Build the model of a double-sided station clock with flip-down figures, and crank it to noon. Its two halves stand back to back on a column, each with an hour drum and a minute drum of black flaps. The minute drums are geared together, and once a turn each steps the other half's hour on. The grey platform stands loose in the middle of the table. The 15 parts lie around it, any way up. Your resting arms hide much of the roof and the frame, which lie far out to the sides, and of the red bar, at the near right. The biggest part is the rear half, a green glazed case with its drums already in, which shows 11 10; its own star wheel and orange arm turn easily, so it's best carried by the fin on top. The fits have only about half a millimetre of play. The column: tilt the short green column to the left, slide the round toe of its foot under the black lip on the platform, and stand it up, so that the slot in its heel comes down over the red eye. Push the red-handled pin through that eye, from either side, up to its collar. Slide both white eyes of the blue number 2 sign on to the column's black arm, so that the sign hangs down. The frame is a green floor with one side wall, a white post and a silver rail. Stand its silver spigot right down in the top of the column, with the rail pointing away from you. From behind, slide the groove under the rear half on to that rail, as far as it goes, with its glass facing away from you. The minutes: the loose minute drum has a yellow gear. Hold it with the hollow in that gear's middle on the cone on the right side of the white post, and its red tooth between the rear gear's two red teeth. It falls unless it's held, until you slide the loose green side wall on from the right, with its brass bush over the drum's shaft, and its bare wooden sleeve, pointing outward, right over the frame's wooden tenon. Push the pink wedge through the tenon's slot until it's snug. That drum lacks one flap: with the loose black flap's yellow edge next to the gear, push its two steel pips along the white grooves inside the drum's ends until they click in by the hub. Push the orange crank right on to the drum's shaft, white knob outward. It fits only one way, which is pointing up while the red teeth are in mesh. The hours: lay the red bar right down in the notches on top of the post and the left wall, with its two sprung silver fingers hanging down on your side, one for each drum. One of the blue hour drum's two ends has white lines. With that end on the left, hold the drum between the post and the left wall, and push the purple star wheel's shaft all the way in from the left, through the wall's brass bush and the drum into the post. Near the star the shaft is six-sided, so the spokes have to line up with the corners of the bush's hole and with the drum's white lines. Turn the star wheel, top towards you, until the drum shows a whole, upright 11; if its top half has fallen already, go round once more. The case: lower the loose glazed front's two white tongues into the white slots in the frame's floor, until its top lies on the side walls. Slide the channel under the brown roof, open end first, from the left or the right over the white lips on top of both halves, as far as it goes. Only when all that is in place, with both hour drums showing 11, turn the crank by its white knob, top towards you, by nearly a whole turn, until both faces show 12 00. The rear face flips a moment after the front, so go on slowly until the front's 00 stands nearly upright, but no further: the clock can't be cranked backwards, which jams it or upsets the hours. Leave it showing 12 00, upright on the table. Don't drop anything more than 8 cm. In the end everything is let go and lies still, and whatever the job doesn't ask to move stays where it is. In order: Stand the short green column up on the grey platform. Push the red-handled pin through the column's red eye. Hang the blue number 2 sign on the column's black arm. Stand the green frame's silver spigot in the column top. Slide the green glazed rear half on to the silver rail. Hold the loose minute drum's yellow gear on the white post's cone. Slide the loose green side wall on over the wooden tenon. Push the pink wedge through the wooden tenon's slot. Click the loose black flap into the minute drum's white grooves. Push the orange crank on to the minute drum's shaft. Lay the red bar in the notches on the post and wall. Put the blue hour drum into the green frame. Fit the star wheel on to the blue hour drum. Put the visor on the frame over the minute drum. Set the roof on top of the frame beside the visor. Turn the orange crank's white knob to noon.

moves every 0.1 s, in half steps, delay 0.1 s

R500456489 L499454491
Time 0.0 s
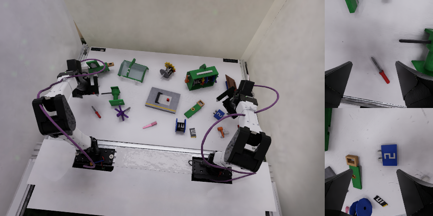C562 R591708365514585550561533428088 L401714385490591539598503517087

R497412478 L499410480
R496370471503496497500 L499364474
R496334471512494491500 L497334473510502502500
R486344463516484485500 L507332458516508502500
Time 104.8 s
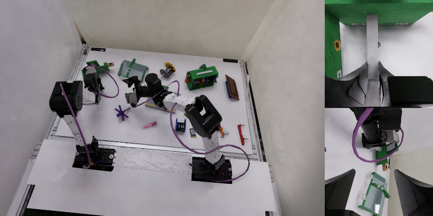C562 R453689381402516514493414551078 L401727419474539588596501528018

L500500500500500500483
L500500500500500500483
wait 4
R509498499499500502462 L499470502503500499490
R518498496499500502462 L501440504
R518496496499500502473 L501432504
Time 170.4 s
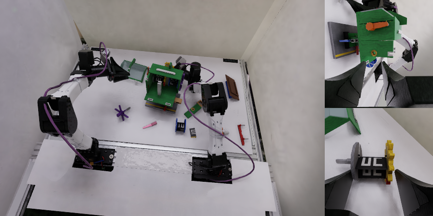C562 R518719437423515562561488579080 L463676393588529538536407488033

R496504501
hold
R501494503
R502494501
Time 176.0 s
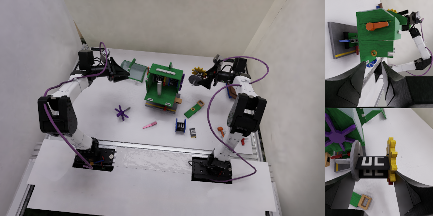C562 R557688399414525544547510587069 L463676393588529538536407488033

R473472403504500501490
R478470426
R478464431506500502490
R476466430506500502490
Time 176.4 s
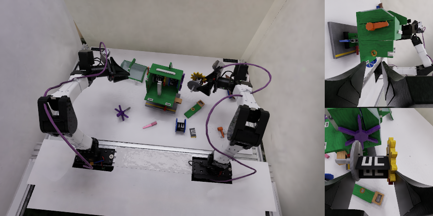C562 R554684387414525545548506587069 L463676393588529538536407488033

R472474413
R474476429
R476470430501498504490
R474478425499498504490
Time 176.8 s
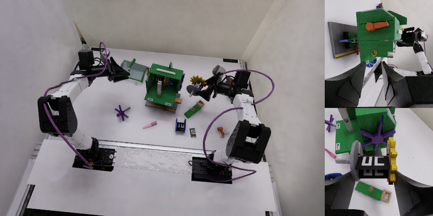C562 R552679377415523548549501587069 L463676393588529538536407488033

R469482408496500505490
R474482425
R472480424496498505490
R470488423492498504490
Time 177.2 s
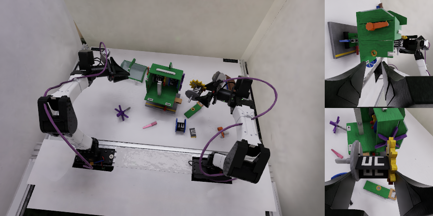C562 R549674366416521550551495586069 L463676393588529538536407488033

R465496409490498505490
R469496421488498504490
R463504421487496502490
R456518422484494498490
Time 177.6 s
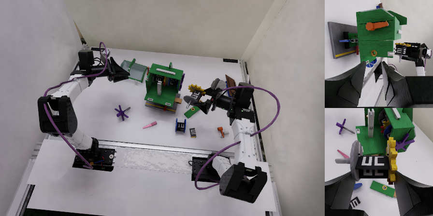C562 R545670356417520552551489585069 L463676393588529538536407488033

R446532413480494497490
R460530428482496498490
R457546448480496491490
R453566466476494485490
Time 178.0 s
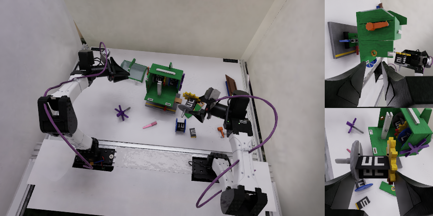C562 R538670345416522550547485587069 L463676393588529538536407488033

R439588468473490480490
R461574479477496481490
R468572495482500479490
R467574509485498476490
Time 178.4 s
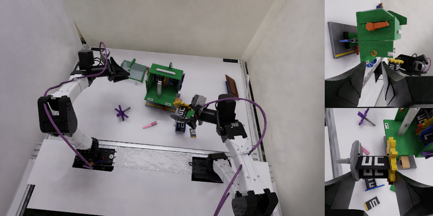C562 R529679339415532541539488591069 L463676393588529538536407488033

R456586510484494473490
R465576509485494477490
R467572514489496477490
R465570515492496476490
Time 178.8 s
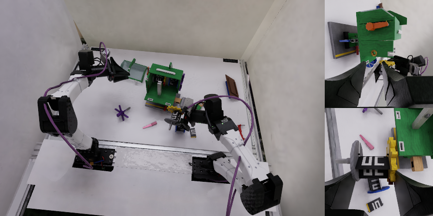C562 R522690339418545534534490594069 L463676393588529538536407488033

R453574513495490473490
R461564509493492478490
R473564511495494479490
R478554513499496485490
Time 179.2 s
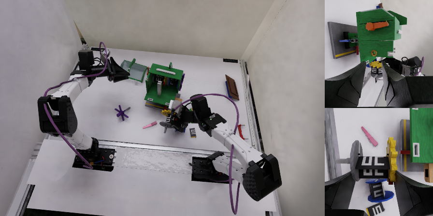C562 R516700340422556528528491596069 L463676393588529538536407488033

R476554508499494485490
R477554505498492487490
R484540503498494489490
R490534503500496494490
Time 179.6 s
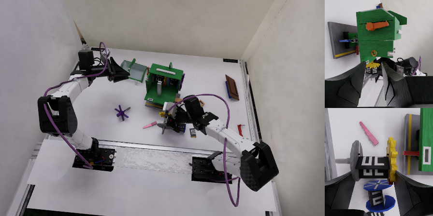C562 R513707341426562526525491596069 L463676393588529538536407488033

R496530501499496496490
R496530499
R497532497499496496490
R497530497499496496490
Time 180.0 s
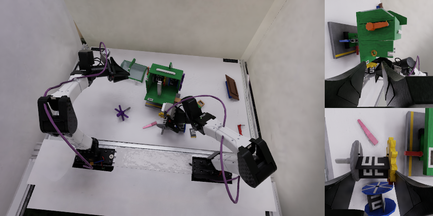C562 R512711342426562526525490596069 L463676393588529538536407488033

R498530495499496497490
R496528494499494497490
R498524495497494497490
R498518495497494497490
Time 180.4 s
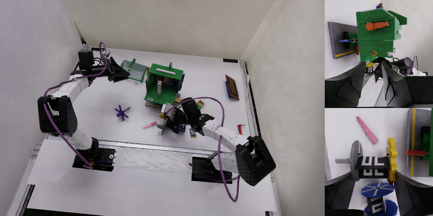C562 R512714342427563526526490596069 L463676393588529538536407488033

R496512494499494497490
R498510495499494497490
R498510495499494497490
R498512493497494497490
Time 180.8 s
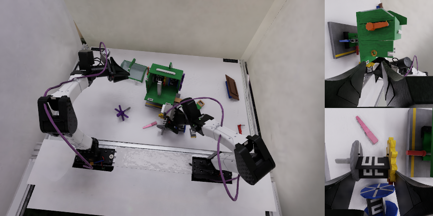C562 R512714342427563526526489596069 L463676393588529538536407488033

R498510493497496497490
R498506493
R498502493
R499500496
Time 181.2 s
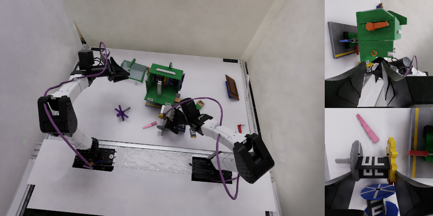C562 R512715342427564525524489596069 L463676393588529538536407488033

R499500496
hold
R499500496
hold
hold
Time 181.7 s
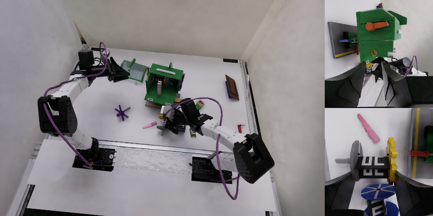C562 R512716342427564525524490597069 L463676393588529538536407488033

hold
hold
hold
R497496501
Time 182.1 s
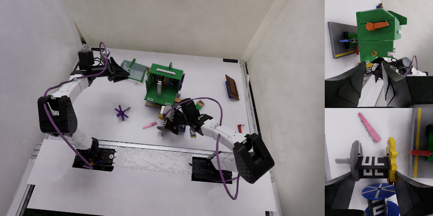C562 R512716341428565524523490597069 L463676393588529538536407488033

R499502504
R499508504
R499512504
R498516506
R500518506503500503490
R499520508505502504490
R501516504
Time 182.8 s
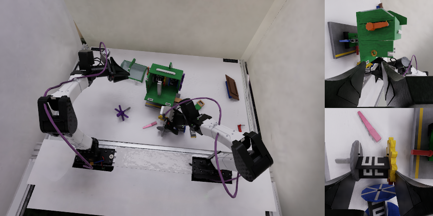C562 R512718341428565524523491597069 L463676393588529538536407488033

R500510506
R500504506
R501506504
R501508503
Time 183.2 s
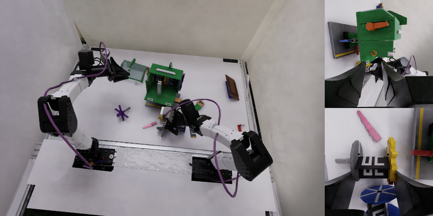C562 R512719342427564524523490597069 L463676393588529538536407488033

R501508503
R501506503
R501504503
R504504501
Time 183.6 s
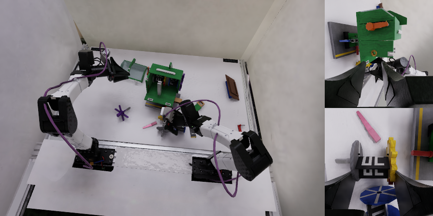C562 R512719342427563525523489597069 L463676393588529538536407488033

R504504501
R503504499
R501504498
R503504497
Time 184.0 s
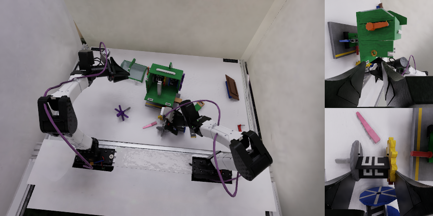C562 R512719342426563525524489597069 L463676393588529538536407488033

R503504499
R503504499
R503504497
R500500500500500500490
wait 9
R500500500500500500519
R500500500500500500519
R500500500500500500518
hold
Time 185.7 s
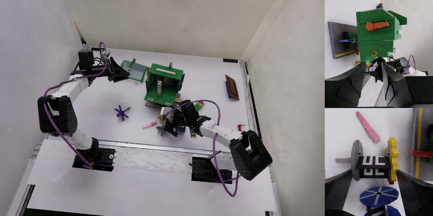C562 R512719342427563525524489597085 L463676393588529538536407488033

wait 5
R508480496
R515462493
R523446489
R526434488
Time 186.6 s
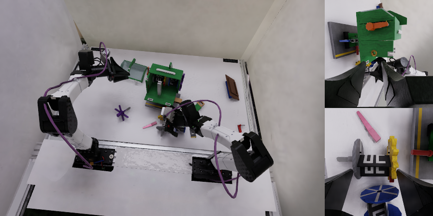C562 R513718341427563526524489596086 L463676393588529538536407488033

R523430489
R521428488
R515450488499494497500
R510468489499494497500
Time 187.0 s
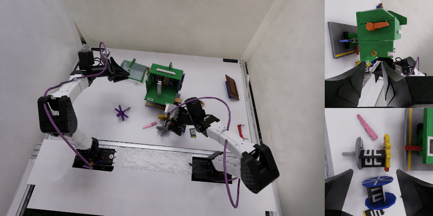C562 R516709341427562528526488596086 L463676393588529538536407488033

R516482480500510500500
R524484475505526504500
R531482473509536505500 L519492477506502506526
R532490475507540505500 L537484456510502514526
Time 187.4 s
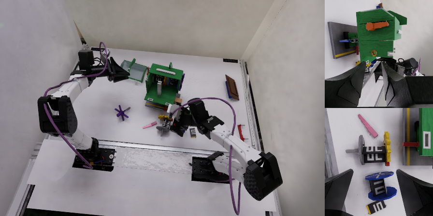C562 R519706338427561532531487594086 L463676393588529538536407488037

R530494487504542501500 L553476434516504521519
R524502498500534500500 L544478443513502517500
R530500498500534500500 L539486446514500520500
R537500498500538500500 L537502452509496522500
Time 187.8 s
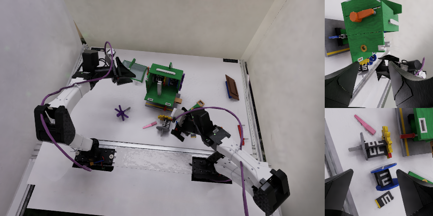C562 R522704334431558544545485588086 L471670384588531537540411479059

R541496492502540501500 L549510441509498527500
R532498493501532498500 L539506450507498522500
R544496497499534497500 L539508457511496523500
R553496500497538497500 L541518464513494524500
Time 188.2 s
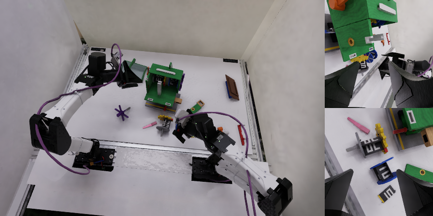C562 R525701333436553555556484581086 L479669376586536536547416473059

R562490499497540497500 L557524455513496528500
R549492499499532497500 L543520464511496523500
R552482502499532497500 L539522474513494522500
R557474506499536497500 L540526483515490523500
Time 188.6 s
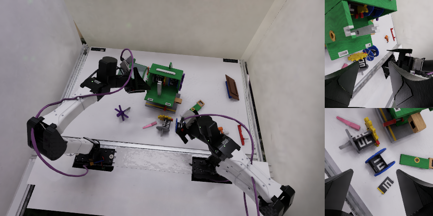C562 R531700332444553564567485572086 L488670368583543536554423467059

R568464507498540499500 L559530472516494525500
R556458510504534501500 L546524478514494520500
R558450510506534502500 L542524490517492519500
R559452506504534501500 L546528497518490521500
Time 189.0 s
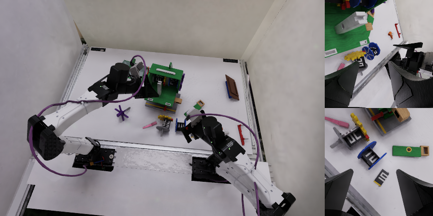C562 R538698333453553570577485562086 L497673361580548536559430461059

R568446507504538501500 L564532487519494524500
R555450507504532501500 L554522492517494517500
R554452504504532501500 L553512500521492514500
R556454503502532501500 L555508507523490513500
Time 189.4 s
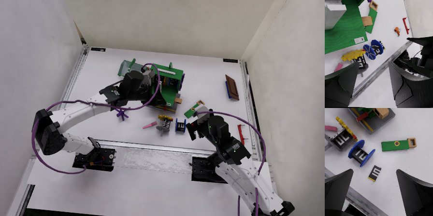C562 R545693334463552577585486551086 L506680355575555536566438457059

R566446505503538503500 L573510497526492516500
R554450503506532502500 L562504499522494510500
R553450500506530502500 L560508505522492510500
R556452499504530501500 L560506511524490509500
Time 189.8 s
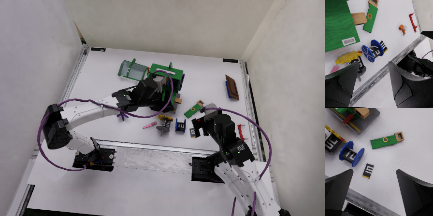C562 R552688335474551582592488538086 L515685350571559539570447452059

R566444500503536503500 L579510505528492510500
R551450499503528503500 L565506502523494506500
R546454497503524503500 L562510505523494506500
R546458497501524504500 L564510512523492506500
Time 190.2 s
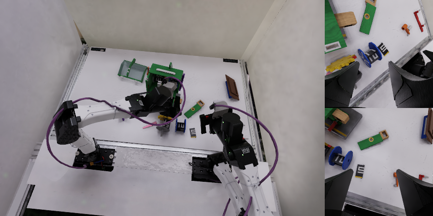C562 R561682335488549586597488521086 L524690347567562542573456448059

R556450499501528504500 L579512509527492508500
R543456499499520502500 L566510505521494506500
R539456499500516500500 L563518508523494508500
R541456498500516500500 L563518519523494508500
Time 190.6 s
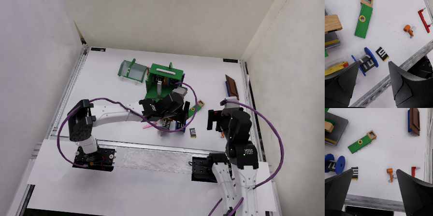C562 R570677335500548587600492504086 L534695345563563545575465444059

R556448499500522500500 L577522528526492509500
R543454499501518498500 L558520521521494507500
R540456500501514498500 L549528530521496512500
R540456500500514500500 L548526545521496512500
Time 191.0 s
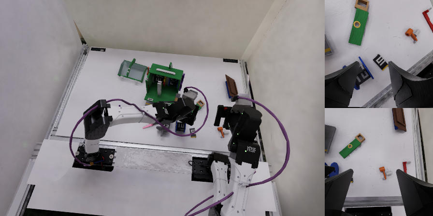C562 R578671336512548587599494490086 L543702346560563549577473442059

R560446498502522501500 L559528560523498513500
R545454499501516498500 L540528548519496513500
R540456502501512498500 L523538559517496517500
R540456502500514500500 L516534574517496517500
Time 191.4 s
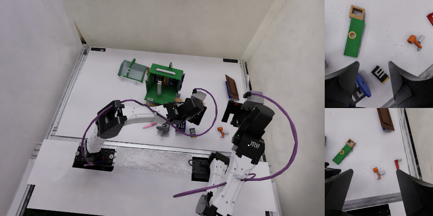C562 R587666335523549584597496476086 L552707350558563552576480439059

R558444499502522501500 L524532592517498517500
R547454500501518498500 L515528578514496516500
R545456499501516498500 L510538574513498517500
R545454499500518500500 L510538567512500519500
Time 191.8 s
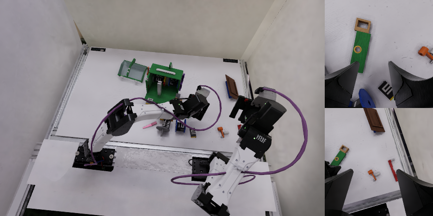C562 R595661336532549581594498465086 L556712361554563555577488438059

R554446498503522499500 L519536573513502517500
R549452499503522499500 L512534566511500517500
R543462499502520501500 L498528546507500515500
R537462496502520501500 L491514524504500512500
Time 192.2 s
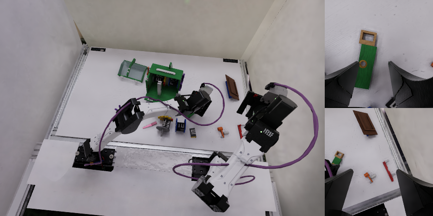C562 R602656336538549578590499456086 L560718369552564557577495436059

R540460495503520499500 L494502511504500508500
R536464494501518498500 L497496508
R531470492501518498500 L497498508
R527472491501516498500 L497500508
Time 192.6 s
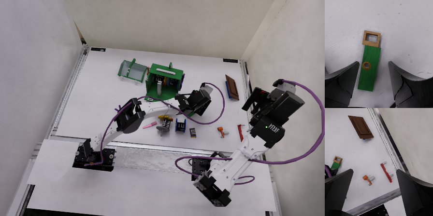C562 R607653337543549576587500451086 L560719371550565557576498435059

R525472490501516498500 L497500508
R525472490501516498500 L497500508
R524472492501514498500 L495504507
R520476490501512498500 L495504507
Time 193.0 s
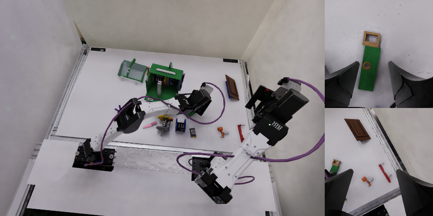C562 R609651337546549574585501447086 L560718371550565557576498435059

R516480491501510498500 L498502506
R510482491501508498500 L498500506
R507482492501508496500 L498498506
R507482492499508496500 L499496504
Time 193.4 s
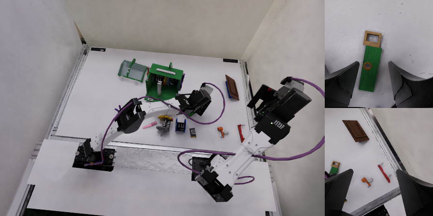C562 R611651337547550573584501445086 L559719371549566558576500436059

R507480492499506496500
R506484494499506497500
R504492495
hold
